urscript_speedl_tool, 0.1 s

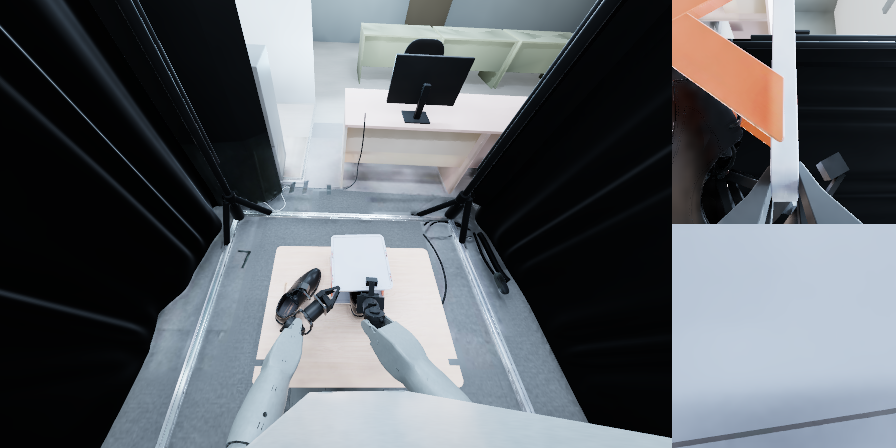R 163 891 274, 8 77 63, 100 -4 -7, 25. L 33 825 276, 74 -1 68, 0 -100 -1, 13. Base. Head 0 52. Camera 995, 3 81 58, 100 -3 0

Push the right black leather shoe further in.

speedl(in_tool([0.040, -0.031, -0.173, 0.35, 0.16, -0.06]), a=5) # right
rq_move(206) # right
speedl(in_tool([0.000, 0.000, 0.000, 0.00, 0.00, 0.00]), a=5) # left
rq_move(255) # left
set_base([0.000, 0.000, 0.00])
set_head([0.00, 0.00])
